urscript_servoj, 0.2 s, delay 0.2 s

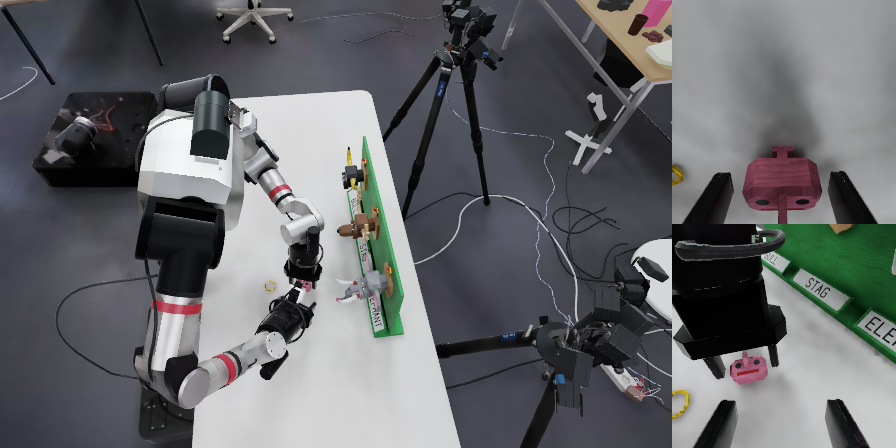R joints 6 -54 37 -102 -148 18 138, 194 -154 108, 48 73 -50, 83 -56 -2, 62. L joints -40 11 -55 -80 32 71 -38, 199 -51 34, -9 -25 -96, 93 -36 0, 67. Camera 231 -695 1285, 7 57 -82, 99 -13 0
servoj([0.1065, -0.9369, 0.6399, -1.7787, -2.5915, 0.3224, 2.4107]) # right
rq_move(75) # right
servoj([-0.6949, 0.1931, -0.9599, -1.4001, 0.5546, 1.2312, -0.6629]) # left
rq_move(59) # left

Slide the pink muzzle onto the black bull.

rq_move(72) # right
servoj([-0.7387, 0.2120, -1.0214, -1.3768, 0.6023, 1.1851, -0.6980]) # left
rq_move(179) # left
